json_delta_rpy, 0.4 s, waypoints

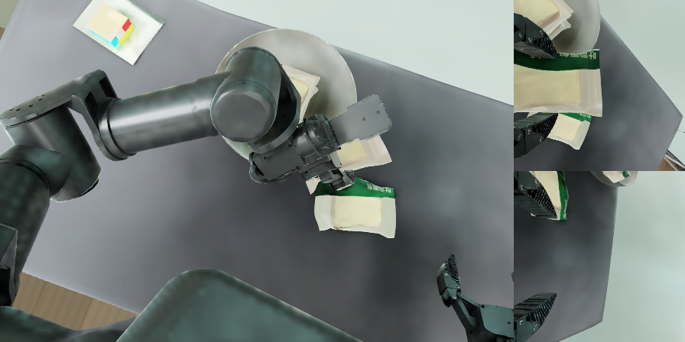R 259 -345 183, 79 12 -60, 16 -99 1, 105. L 353 -51 177, 30 -36 -88, -75 -67 1, 77. Camera 155 31 947, 15 5 -99, 34 -94 0

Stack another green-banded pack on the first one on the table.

{"right": {"position": {"x": -0.1, "y": 0.3, "z": -0.1}, "rotation": {"roll": 0.1, "pitch": 0.0, "yaw": 0.0}}, "left": {"position": {"x": -43.9, "y": -76.3, "z": -6.9}, "rotation": {"roll": 0.5, "pitch": -0.8, "yaw": -26.2}, "grip": 0.71}}
